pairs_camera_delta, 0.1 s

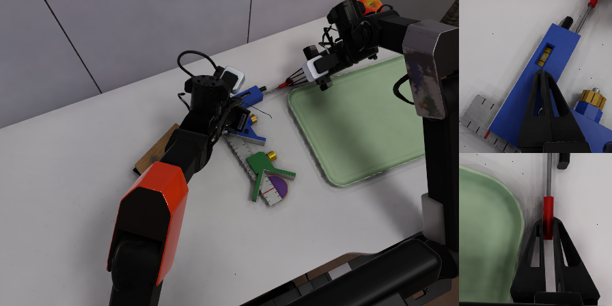R 152 -176 813, -74 30 60, -44 -89 -9, 8. L 21 -122 771, 41 -43 81, 87 46 -19, 0. Camera 687, 0 -41 -91

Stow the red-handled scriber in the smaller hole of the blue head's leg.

R: position x=-2 y=+2 z=+2 rotation rx=+0.3 ry=-0.2 rz=-0.2 grip=-8 | L: position x=+0 y=+2 z=+2 rotation rx=-1.3 ry=-0.8 rz=-0.1
